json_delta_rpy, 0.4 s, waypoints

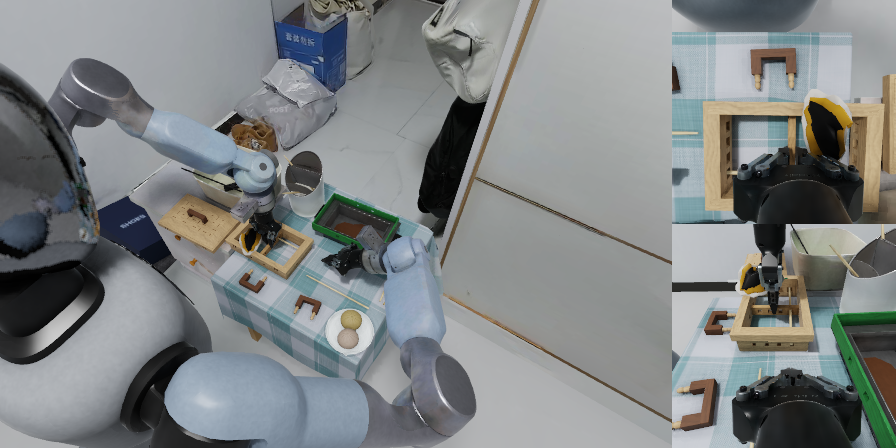R 501 -23 39, 0 77 -64, 100 -1 0, 1. L 473 144 25, 0 1 -100, 1 100 1, 10. Camera -26 -387 1001, 53 33 -78, 52 -86 0

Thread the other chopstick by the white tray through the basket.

{"right": {"position": {"x": -17.0, "y": -56.6, "z": 4.1}, "rotation": {"roll": -0.3, "pitch": -0.5, "yaw": -0.1}}, "left": {"position": {"x": -0.6, "y": -0.2, "z": 0.7}, "rotation": {"roll": -0.1, "pitch": 0.0, "yaw": -0.1}, "grip": 0.00}}
